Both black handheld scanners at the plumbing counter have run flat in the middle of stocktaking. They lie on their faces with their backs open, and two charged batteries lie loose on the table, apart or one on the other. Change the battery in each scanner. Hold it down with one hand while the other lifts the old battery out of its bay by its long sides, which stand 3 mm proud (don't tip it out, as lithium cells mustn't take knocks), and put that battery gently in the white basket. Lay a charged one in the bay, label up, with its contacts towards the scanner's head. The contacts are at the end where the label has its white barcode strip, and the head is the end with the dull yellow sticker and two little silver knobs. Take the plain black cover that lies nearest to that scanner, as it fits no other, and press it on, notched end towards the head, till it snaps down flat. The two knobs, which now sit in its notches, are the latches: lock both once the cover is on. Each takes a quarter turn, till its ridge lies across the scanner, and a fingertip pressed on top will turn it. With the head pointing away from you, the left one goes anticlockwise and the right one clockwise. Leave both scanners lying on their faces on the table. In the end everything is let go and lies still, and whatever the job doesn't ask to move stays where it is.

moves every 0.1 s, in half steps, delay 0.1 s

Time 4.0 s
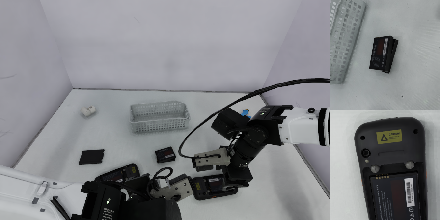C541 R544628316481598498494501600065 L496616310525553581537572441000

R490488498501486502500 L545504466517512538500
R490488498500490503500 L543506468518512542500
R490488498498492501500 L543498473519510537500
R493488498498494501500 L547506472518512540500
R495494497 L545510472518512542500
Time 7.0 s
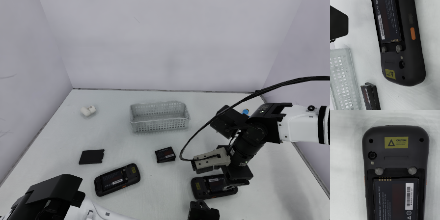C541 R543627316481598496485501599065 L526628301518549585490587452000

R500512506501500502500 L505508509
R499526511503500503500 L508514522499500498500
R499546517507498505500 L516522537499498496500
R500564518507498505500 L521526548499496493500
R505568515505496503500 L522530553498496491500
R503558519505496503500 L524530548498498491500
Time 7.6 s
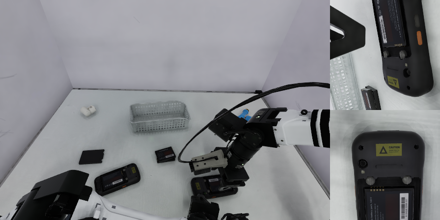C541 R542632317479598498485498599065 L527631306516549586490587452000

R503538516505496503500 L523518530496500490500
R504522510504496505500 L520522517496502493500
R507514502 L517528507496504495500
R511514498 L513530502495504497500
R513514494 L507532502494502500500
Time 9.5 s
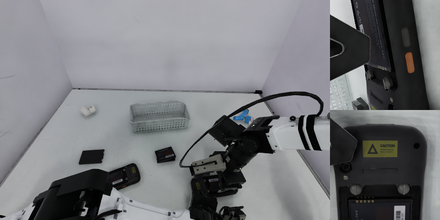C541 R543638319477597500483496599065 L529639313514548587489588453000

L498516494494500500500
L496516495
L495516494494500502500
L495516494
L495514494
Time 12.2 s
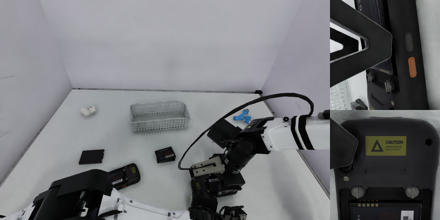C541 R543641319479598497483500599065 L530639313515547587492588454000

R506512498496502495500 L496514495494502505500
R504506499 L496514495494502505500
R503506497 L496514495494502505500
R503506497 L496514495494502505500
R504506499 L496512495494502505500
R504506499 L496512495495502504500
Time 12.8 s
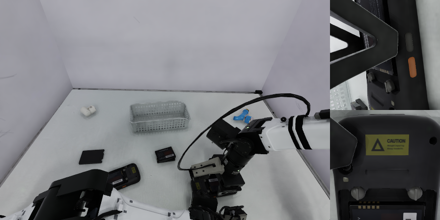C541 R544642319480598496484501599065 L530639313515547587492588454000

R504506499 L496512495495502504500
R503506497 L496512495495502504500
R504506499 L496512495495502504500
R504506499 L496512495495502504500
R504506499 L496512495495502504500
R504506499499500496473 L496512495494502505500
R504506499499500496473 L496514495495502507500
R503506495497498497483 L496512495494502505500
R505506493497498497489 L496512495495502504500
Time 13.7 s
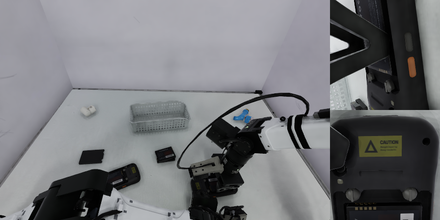C541 R543642319480598497485500599050 L530639313515547587492588453000

R505506493497498497489 L496512495495502504500
R505506493497498497489 L497512497495502504500
R505506493 L496512495495502504500
R505506493 L496512495495502504500
R505506493 L496512495495502504500
R505506493 L496512495495502504500
R505496493 L496512495495502504500
R505488493 L496512495495502504500
R503478495 L496512495495502504500
R503470495 L496512495495502504500
R503460497 L496512495495502504500
R502454499 L496512495495502504500
R502450499 L496512495495502504500
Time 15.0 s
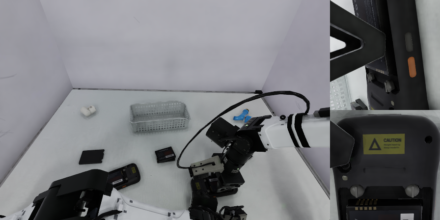C541 R544641319482598495485502599050 L530639313515547587492588453000

R502446499 L496512495495502504500
R497450503507498505490 L496512495495502504500
R494454508508498506490 L496512495495502504500
R492458509511498506490 L496512495495502504500
R492462509511498506490 L496512495495502504500
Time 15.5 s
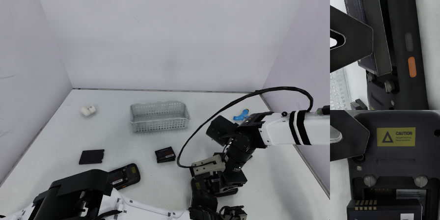C541 R545639317485598491485507599050 L530639313515547587492588453000

R488462513512498508490 L496512495495502504500
R485460516514498509490 L496512495495502504500
R485464516512498511490 L496512495495502504500
R488474513509498508490 L496512495495502504500
R495490507 L496512495495502504500
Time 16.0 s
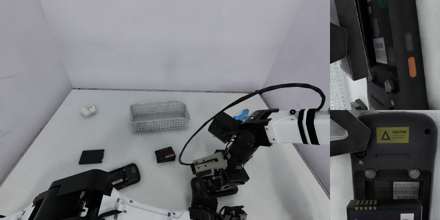C541 R545635318483598494485503599050 L530639313515547587492588453000

L496512495495502504500
R500504500 L496512495495502504500
R500504500 L496512495495502504500
R500504500 L496512495495502504500
R500504500 L496512495495502504500
R500504500 L496512495495502504500
R500504500 L496512495495502504500
R500504500 L496512495495502504500
R500504500 L496512495495502504500
R500504500 L496512495495502504500
R497488508500500500507 L499502498498500501507
R492470515 L501492502503498497500
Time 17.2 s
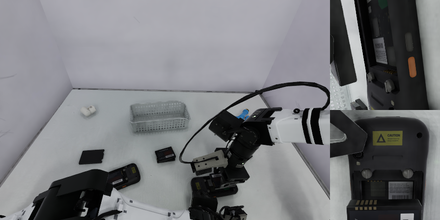C541 R544634319482598496484501599050 L530639313515547587492588453000

R487444527 L505482503505498493500
R486426533 L507472505508496491500
R492428531 L508466506509496489500
R492430539493512498500 L508442506511496485500
R488432547492520499500 L511416506510496481500
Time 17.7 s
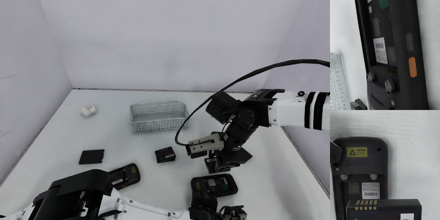C541 R539621327478598500484497599050 L530639313515547587493588453000

R483452557493532504500 L502400509505494475500
R479472561495542510500 L494384511501492470500
R479494555495550512500 L463386516489488469500
R475500559496554514500 L443382526485482468500
R472498551499542514500 L454382532494482468500
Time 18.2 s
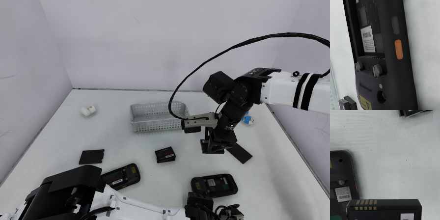C541 R535614338476597504502497600050 L526640311515556581493583444000

R466490559504542517500 L452386539491480465500
R466488564506542519500 L448398537490480467500
R469490562507540518500 L447410533491482471500
R467490569509542519500 L445404537488480468500
R467492571509546519500 L446404539487480466500
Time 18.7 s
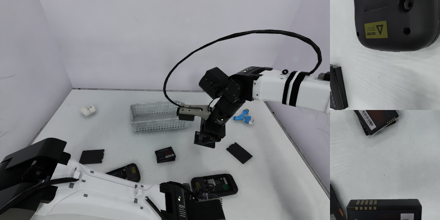C541 R531614347472595510524497597050 L511637313510571570502570428000

R468488567509540519500 L451408538489482469500
R466486574511544519500 L448410540489482469500
R466486577511546519500 L448414540488482471500
R469486572510542518500 L452422536491484474500
R466486577511544519500 L449422539489484472500
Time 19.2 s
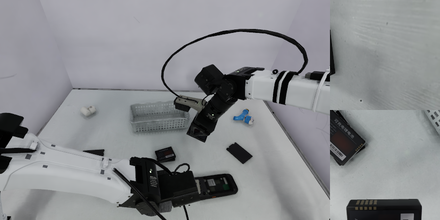C541 R526615356469593520545496589050 L496635315508584554514552416000

R468484579511546519500 L445426540488484474500
R471484573511542519500 L449430539492486475500
R468482576513544521500 L447430543490486477500
R469482577513544521500 L445434543489488478500
R469480572511540519500 L449438539493490480500
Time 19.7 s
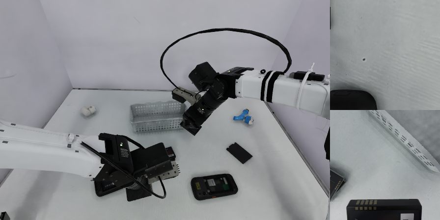C541 R521615366468590529563498577050 L482633317509593535526532409000

R466480577513542521500 L442440540491492481500
R466480577513546521500 L439442540490492482500
R469478572514542519500 L446446539494496484500
R469478577516546521500 L438448541493494485500
R467478581516550521500 L433452539490496485500
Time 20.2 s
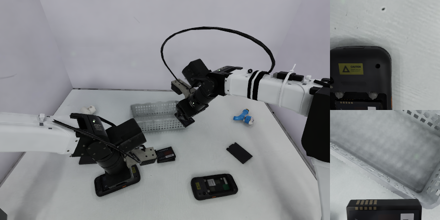C541 R517616377470587539579500561050 L468632320512598516537510408000

R470476569514542519500 L451454535497500487500
R465478573516544521500 L461456534504502489500
R465480573514548522500 L474458528508506491500
R457478585515554524500 L482460529513506494500
R458482589515558524500 L486460533519504494500
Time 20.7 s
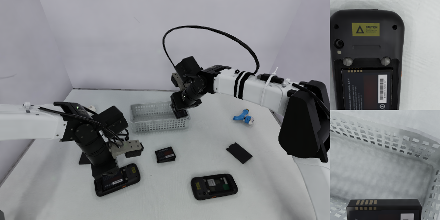C541 R512615390474582551591504541050 L459631321516599500542493409000

R472518569506548516500 L495460534523504496500
R485552547498538510500 L498460534526506496500
R498558525494528505500 L497460537527504498500
R502566514491520502500 L499460538529504496500
R502560514493512501500 L499464538527502498500
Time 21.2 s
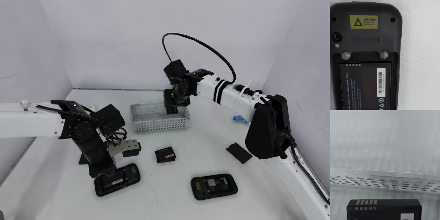C541 R506623401480580556597510520050 L458630320518598498541491409000

R499554517495508504500 L498474534523500502500
R497554518495506504500 L498488531515498503500
R496542514497506505500 L500496524511498504500
R495532515498506507500 L504496520508498501500
R496522517501506507500 L508496512
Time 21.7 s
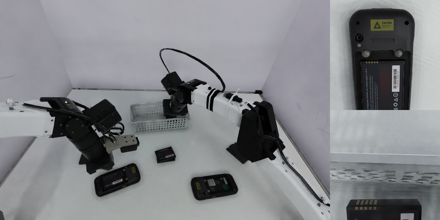C541 R506636401483585551598509518050 L457626324518598507540500408000

R496514520502506509500 L507498505
R496512520502504509500 L506500500
R494504518504504507500 L503502497
R494506518504504507500 L502504496
R496512517504504507500 L502504496
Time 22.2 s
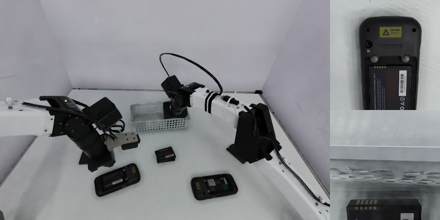C541 R506640401483586549598509518050 L458625325518598510540502408000

R496518514502504506500 L500504494
R497524515501504507500 L500504494
R496530514500504506500 L500504494
R498532513500504506500 L502504496
R498532513500504503500 L500504497
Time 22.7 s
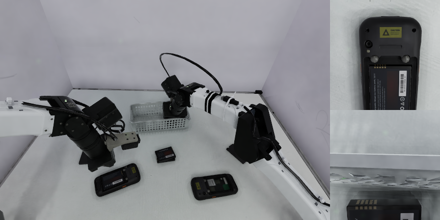C541 R506640402482585550598510518050 L458625325518598510540502408000

R499530508 L500504497
R499530508
R502528506
R502526506
R504524505
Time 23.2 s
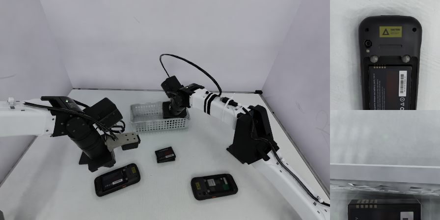C541 R505641403482585550598511518050 L458626325518598510540502409000

R503524503
R503518500
R504514499
R505512496
R505510496
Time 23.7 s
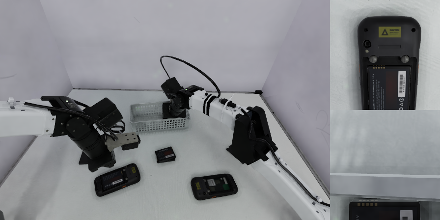C541 R505643404482584551598512516050 L458626325518598509540501409000

R505506496
R505504496
R505504496
R505504496
R505504496
R505504496
R505504496
R505504496
R505504496
R505504496
R505500496497500500514 L500516497502500499540
R503496497498500501511 L503532497502500496540
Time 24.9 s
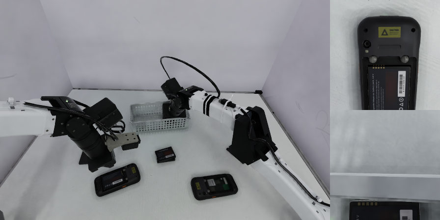C541 R505644404482584550598512516052 L458626325518598509540501409007

R500474500503500503507 L503552497503500495540
R500456503505500503500 L507562499505498493526
R497428505509500508500 L511556504506498492520
R494398508514500509500 L517550507509500492508
R492370509517500514500 L516532510508500493500
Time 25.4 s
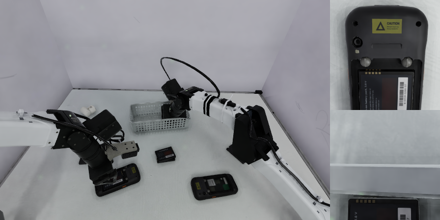C541 R506645403482585550598512516061 L457636324519598510541501409065

R488340513523500517500 L514516509506500495500
R482342516524500519500 L511506509
R477344520527500519500 L504504505
R476360521526500517500 L501506502
R477352520527500519500 L500506500
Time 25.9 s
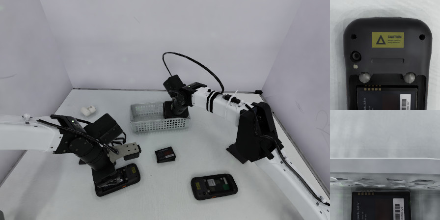C541 R507640403482585549598512516061 L459638325522597513541502409065

R477358520527500519500 L499506498
R474356522527500519500 L497506500
R476360521527500519500 L496504498
R476340505530500522500
R476342505530500522500
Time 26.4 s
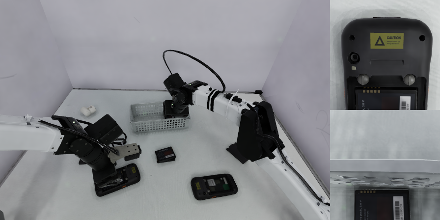C541 R508638402482585549598512516061 L459639325522597512541502409065

R472342511530500522500
R461340528535500525500
R461362528532500522500
R464346510534500524500
R465346512534500524500
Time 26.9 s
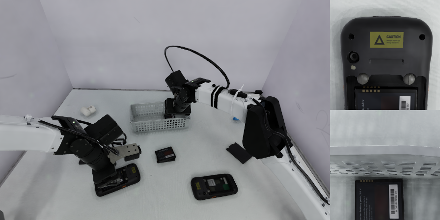C541 R509634400482585549598512515061 L459639325522597512541502409065

R469354511532500522500
R469358503531500521500
R474388473524500516500
R479406442519500513500
R477404422520500511500
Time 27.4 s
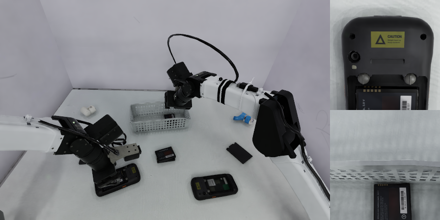C541 R508623398477581554597517516061 L459639325522597513541502409065

R471392451524500516500
R468388457529498515500
R473398457529496512500
R483418435528494505500
R481422450525496505500
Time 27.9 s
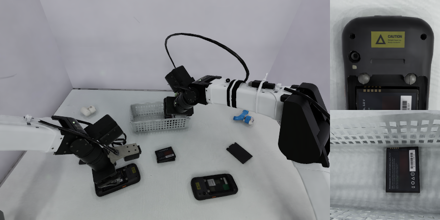C541 R507619383477580555597515519061 L459639325522597513541503409065

R472422461533486501500
R469426471539478496500
R478442466542470487500
R474444461542464482500
R467436462545460482500
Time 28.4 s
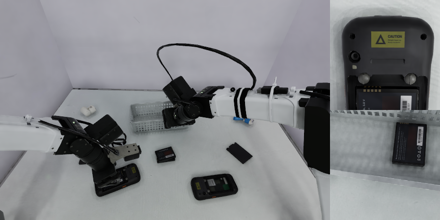C541 R507620371477579557595505532061 L459639325522597513541503409065

R466432466547460483500
R467434465548458482500
R468436467548458482500
R467438465547458483500
R467438465547460483500
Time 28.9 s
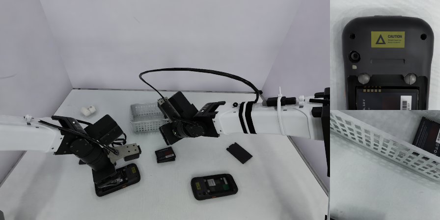C541 R504622360474575561582483555061 L459639325522597513541503409065

R466438464547460483500
R466438464547460483500
R467438462547460483500
R467440462544460483500
R467440462544460483500
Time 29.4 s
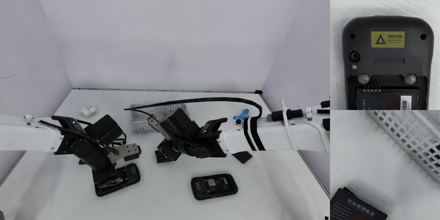C541 R502625350469570565560461570061 L459639325522597513541503409065

R466442461544460483500
R467444459544460483500
R468446457542460485500
R466444458542460485500
R466444458541460486500
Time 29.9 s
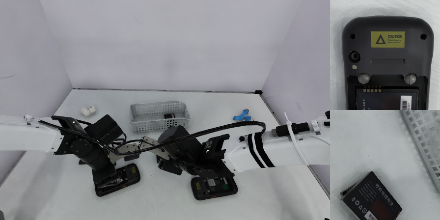C541 R500627339464567566531442576061 L459639325522597513541503409065

R466444458541460486500
R466446455541460486500
R466448455541460486500
R465450454541460486500
R467450452541460486500
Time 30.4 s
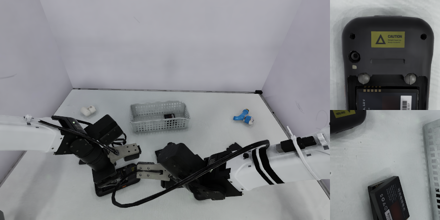C541 R498629329458564565499429570061 L459639325522597513541503409065

R467452452539460484500
R462454453538462486500
R457456453538462486500
R446464465533470492500
R442474476527478498500
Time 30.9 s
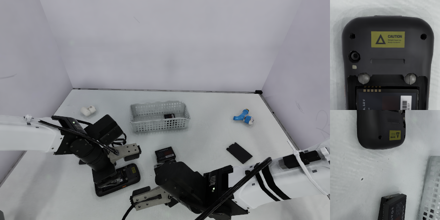C541 R495630319452562562470422554061 L459639325522597513541503409065

R441484490521486500500
R441486496517490504500
R439474497515492508500
R446458499513494512500
R448456501512496514500
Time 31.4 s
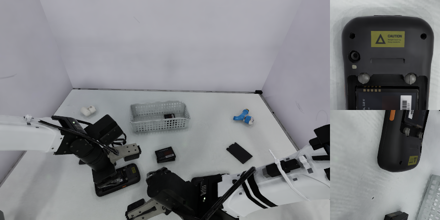C541 R491635316451562561459421546061 L459639325522597513541503409065

R449460502510498515500
R449466502510500515500
R450470501509500513500
R449468499509500513500
R452462499509500516500
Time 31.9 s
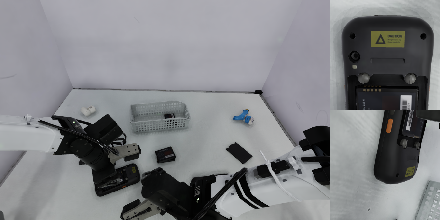C541 R488636316451561562458421545061 L459639325522597513541503409065

R457460500509500516500
R465460499507500515500
R466460500507500515500
R466460500507500515500
R466460500507500515500
R469464501508500512500
